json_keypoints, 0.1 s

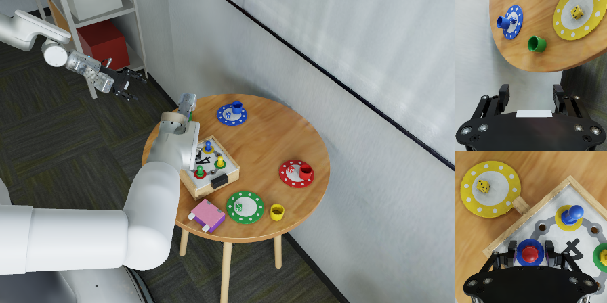R 507 52 69, 32 38 -87, 77 -64 0, 34. L 467 325 141, 74 -20 -64, -67 -20 -71, 52. Camera 223 -614 911, 35 56 -75, 86 -51 2
{"right": {"points": [468.8, 5.9, 173.3, 486.5, 69.1, 69.3, 528.3, 34.2, 69.4]}, "left": {"points": [378.1, 349.1, 217.7, 442.9, 318.1, 115.1, 491.2, 332.6, 166.5]}}

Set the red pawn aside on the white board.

{"right": {"points": [468.0, 6.7, 167.0, 485.2, 69.9, 63.0, 526.6, 35.5, 62.8]}, "left": {"points": [378.1, 348.9, 217.6, 442.5, 317.7, 114.5, 491.7, 332.5, 166.9]}}
